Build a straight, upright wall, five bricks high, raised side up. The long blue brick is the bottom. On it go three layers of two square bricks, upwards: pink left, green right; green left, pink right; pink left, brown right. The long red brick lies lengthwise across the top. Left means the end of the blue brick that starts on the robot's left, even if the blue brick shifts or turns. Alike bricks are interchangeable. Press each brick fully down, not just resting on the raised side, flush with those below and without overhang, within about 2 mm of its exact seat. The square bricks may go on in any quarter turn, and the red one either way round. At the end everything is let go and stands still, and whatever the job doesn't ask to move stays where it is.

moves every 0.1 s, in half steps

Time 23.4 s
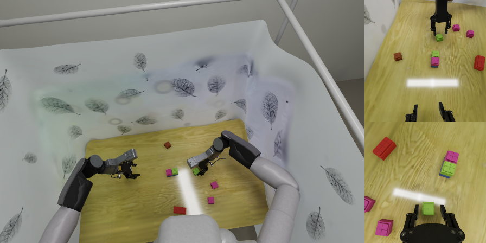C561 R512797335456587477452499588049e598719297 L436779330551584518533500406050e384715238

R502536498
R502544498
R502536496e487498509
R500526496e489492511
R502510502500498498460
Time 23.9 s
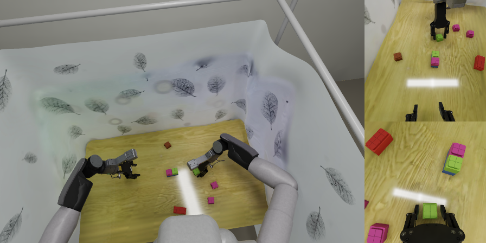C561 R512804335456586476452500588049e596720298 L436779330551584518533500406050e384715238

R500502502500498500460
R500500500498500500462
R502500500498500500469
R500500500500500500469
R500500500500500500469
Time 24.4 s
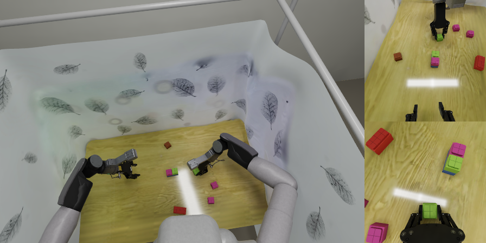C561 R512804335456586475451500587031e596720298 L436779330551584518533500406050e384715238

hold
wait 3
R496488500
R494476501
R472454501502508500490
R454442501502516500490
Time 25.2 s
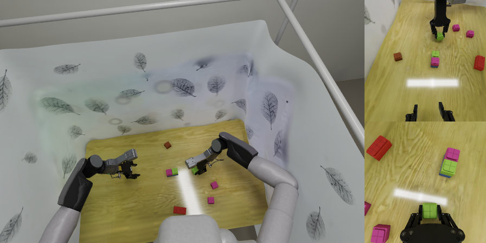C561 R509799335456587477456501590031e595719299 L436779330551584518533500406050e384715238

R420442497502520502490
R402452497500526502490e468494518
R396466492500526502490
R406478493502524500490
R430486492500514502490
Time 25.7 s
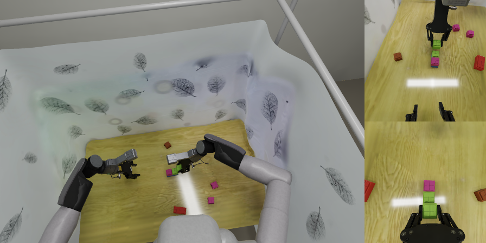C561 R489790336452587489476500597031e589718302 L436779330551584518533500406050e384715238

R453492489498508502490
R480498496
R493500495
hold
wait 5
R488504499
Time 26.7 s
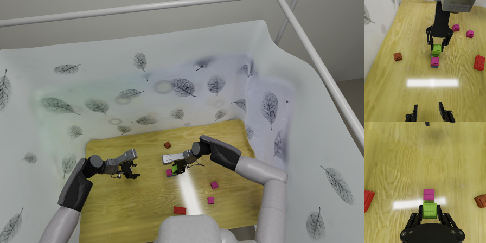C561 R483789334451587490480500598031e585720303 L436779330551584518533500406050e384715238

R478508496
R467510492
R465512492
R469512492
R477512493
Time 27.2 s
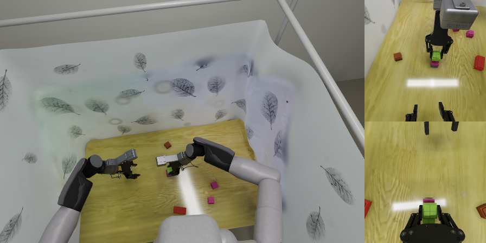C561 R476792333451586490480500598031e580722304 L436779330551584518533500406050e384715238

R487510494
R492508497
R498506500
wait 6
R500502500
R500504500
